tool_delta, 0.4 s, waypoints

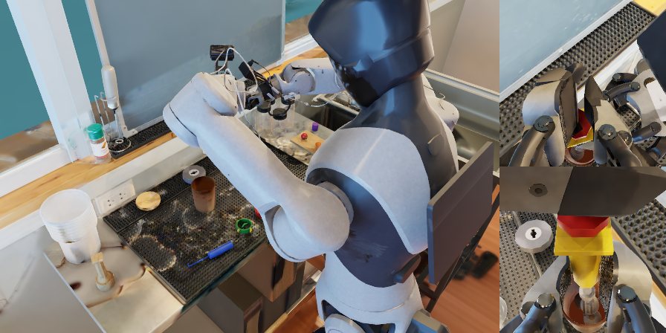R -67 711 1145, -92 27 -30, -31 1 95, 22. L -63 633 1160, -1 35 94, 100 0 1, 0. Camera 903, 0 64 77, 100 0 0

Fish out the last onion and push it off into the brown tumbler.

R509500498500500500478 L512500458500500500500
